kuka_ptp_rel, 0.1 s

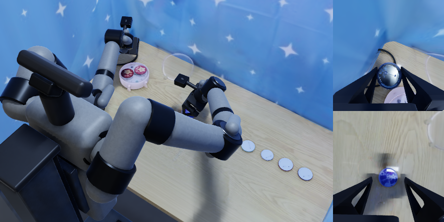R joints -46 31 -59 -81 2 20 -58, 488 -51 43, -3 43 -90, 100 8 0, 79. L joints -12 -16 26 -93 -15 61 0, 598 317 67, 61 25 -76, 41 -91 3, 57. Camera -330 -496 1177, 52 35 -78, 56 -83 0

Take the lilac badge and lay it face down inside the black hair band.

R: PTP_REL {A1 0.02, A2 0.12, A3 -0.02, A4 -0.17, A5 -0.02, A6 0.03, A7 0.04}
R: GRIP(79.0)
L: PTP_REL {A1 -0.51, A2 -0.20, A3 0.37, A4 1.18, A5 -0.17, A6 -0.73, A7 0.87}
L: GRIP(16.4)
